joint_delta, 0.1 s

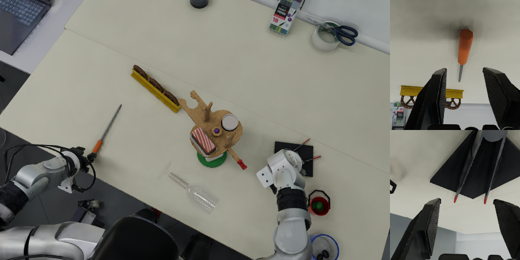R joints -92 -48 101 35 -24 -13 53, 411 -222 67, 41 -32 -86, 58 81 -2, 53. L joints 53 75 35 -26 94 -33 -8, 177 324 50, 57 5 -82, -8 100 0, 34. Camera 106 -58 940, 29 14 -95, 45 -89 0

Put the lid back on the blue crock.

R505392493262495640553486 L500500500500500500500499
